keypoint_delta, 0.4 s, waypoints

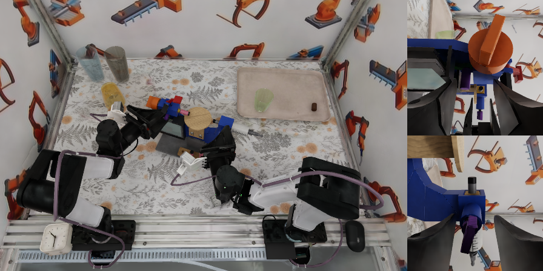R 78 749 428, -18 0 98, 1 -100 0, 51. L -119 769 505, 61 3 79, -1 -100 4, 48. Camera 954, 2 87 49, 100 -2 0

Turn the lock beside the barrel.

R497505503499495499498504499 L499490515491497504491488510
